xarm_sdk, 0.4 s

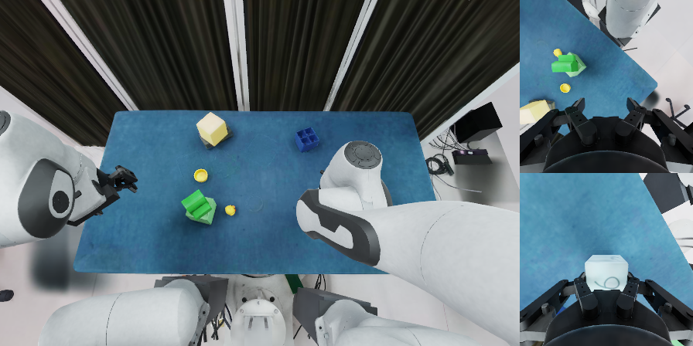R 340 -150 87, -2 0 -100, -85 53 2, 65. L 240 389 246, 0 0 -100, -70 71 0, 85. Camera 114 21 851, 37 4 -93, 12 -99 0
right.set_servo_cartesian([339.9, -150.4, 87.1, 179.1, -0.7, -122.2])
right.set_gripper_position(647)
left.set_servo_cartesian([240.3, 389.3, 246.0, 179.9, -0.3, -135.3])
left.set_gripper_position(849)

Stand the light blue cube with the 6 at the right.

right.set_servo_cartesian([304.0, -184.7, 75.1, 180.1, -0.1, -122.1])
right.set_gripper_position(244)
left.set_servo_cartesian([240.3, 389.3, 246.0, 179.9, -0.3, -135.4])
left.set_gripper_position(845)
